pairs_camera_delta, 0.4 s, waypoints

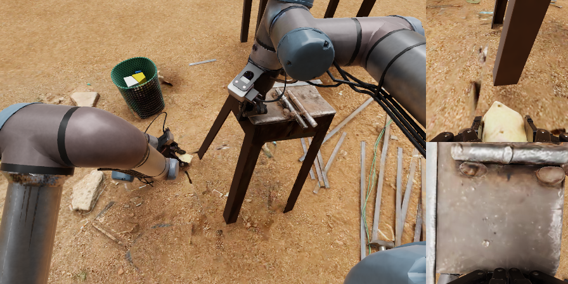R 77 -67 672, -22 63 75, 33 76 -55, 1. L -124 72 1089, 63 32 71, 24 79 -57, 56. Camera 961, 0 -58 -81

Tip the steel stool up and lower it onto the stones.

R: position x=+7 y=-4 z=-2 rotation rx=+0.0 ry=+0.1 rz=+0.0 grip=-1 | L: position x=+0 y=+0 z=+0 rotation rx=-0.1 ry=+0.0 rz=+0.0 grip=-40
